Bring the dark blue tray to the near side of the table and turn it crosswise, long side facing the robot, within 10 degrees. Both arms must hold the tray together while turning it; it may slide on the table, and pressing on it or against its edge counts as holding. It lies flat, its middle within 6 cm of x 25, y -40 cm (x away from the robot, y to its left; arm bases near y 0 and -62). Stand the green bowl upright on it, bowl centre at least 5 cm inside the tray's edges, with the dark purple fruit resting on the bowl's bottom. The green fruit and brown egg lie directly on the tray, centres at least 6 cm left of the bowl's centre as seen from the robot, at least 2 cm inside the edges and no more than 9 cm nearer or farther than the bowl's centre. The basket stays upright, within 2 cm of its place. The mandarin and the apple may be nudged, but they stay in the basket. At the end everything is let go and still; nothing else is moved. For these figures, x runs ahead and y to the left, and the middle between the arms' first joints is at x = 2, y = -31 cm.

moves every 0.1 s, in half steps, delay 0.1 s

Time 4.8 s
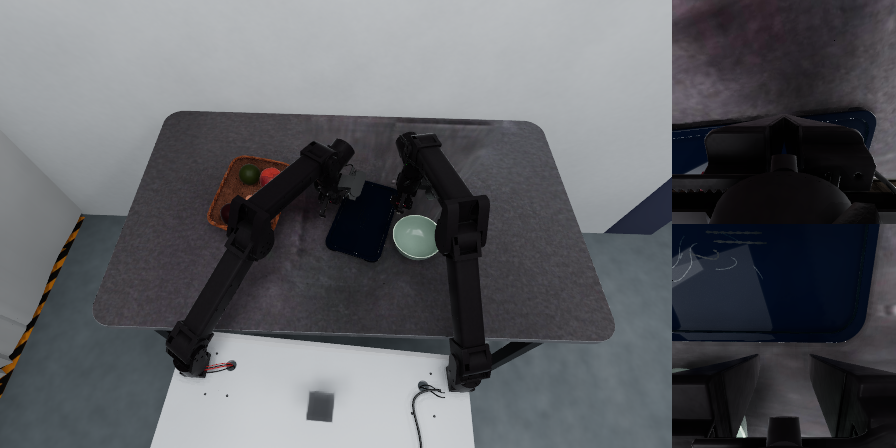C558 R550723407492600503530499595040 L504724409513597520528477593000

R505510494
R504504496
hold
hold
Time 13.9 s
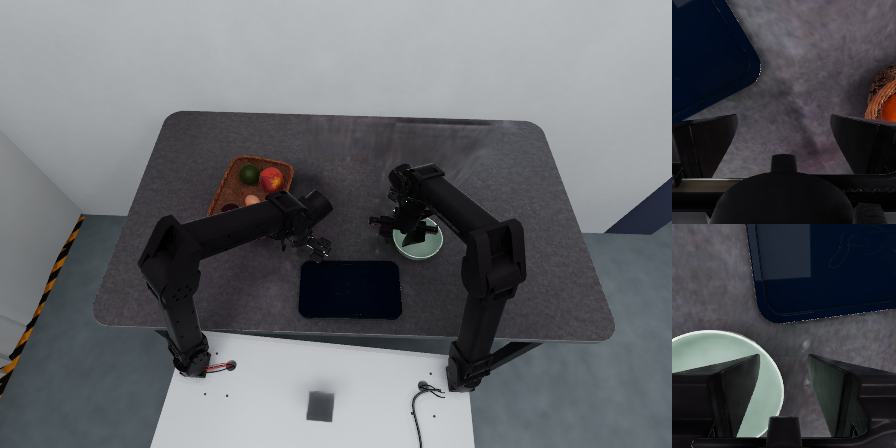C558 R544712367487599494401488510040 L479713367496596527411485542083

R548480518510504505500 L477486538500526496500
R548480518510504503500 L479488538500526496500
R550480518508504503500 L479488540500526494500
R550480518508502503500 L481488544500526494495
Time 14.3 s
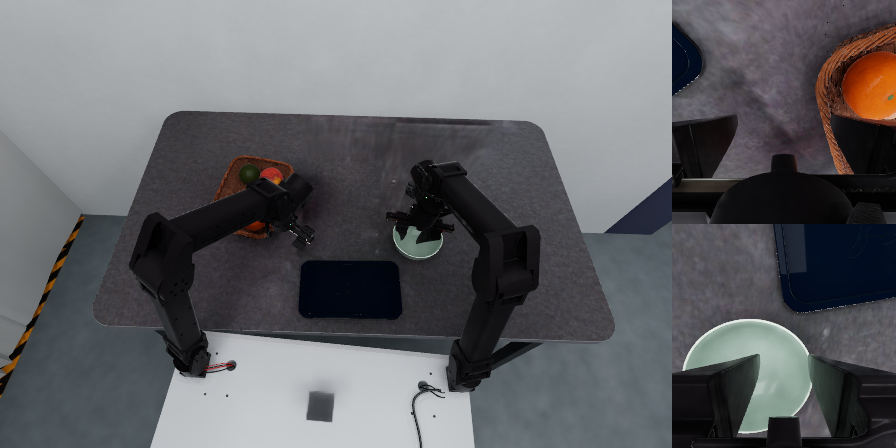C558 R552709367484599496402485512040 L469711377495595531416479551083

R550480520510504503500 L483486543501528492495
R550476522512504505500 L485488543501528492500
R550476522510504505500 L485488543502528494500
R552476520510502503500 L488488545502528494500
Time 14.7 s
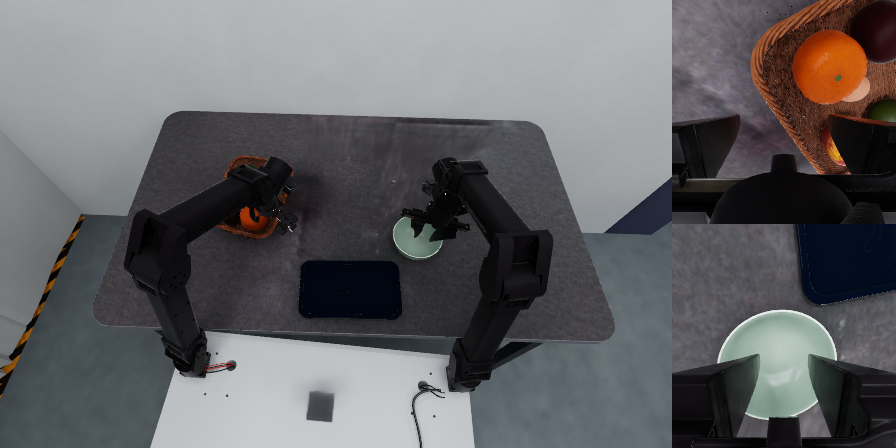C558 R561707368480598497403481515040 L459708388495594535423474559078

R550478520510502503500 L488490545501528492500
R550480518510504503500 L488490547501526492500
R552480520510504503500 L488488547501526492500
R554486520510504503500 L490486549503528494500
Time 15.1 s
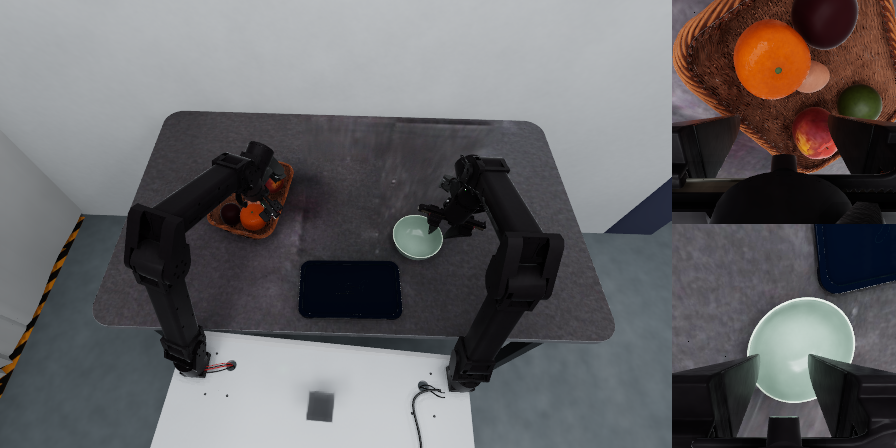C558 R570704369477597499404477517040 L450706398495592538431469566078

R554492520510502503500 L488488549503528494500
R544512520508502501500 L490490549503528494500
R532526521508502501500 L490490549503528492500
R514538521508500499500 L492494553503528492500
